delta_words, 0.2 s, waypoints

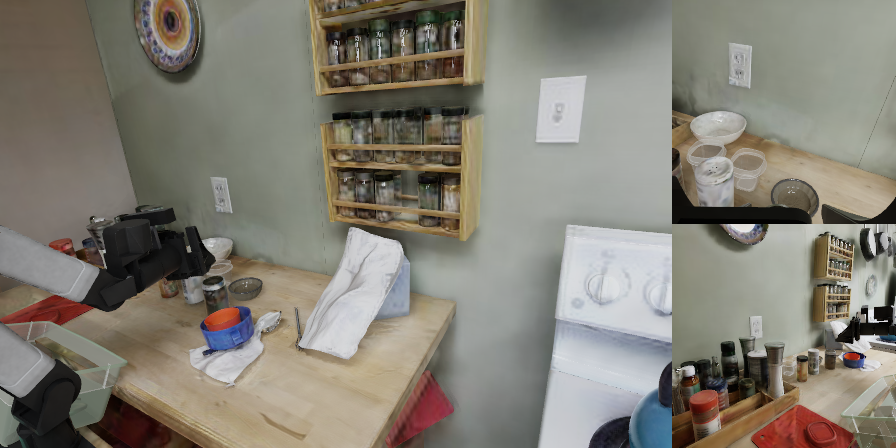R -329 339 782, 21 7 98, 97 -11 -20, 61. Camera 494, -3 33 94, 100 8 0

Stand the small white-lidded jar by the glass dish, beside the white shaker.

R left 7 up 9 near 28 tipnear 5 tipleft 2 open 1
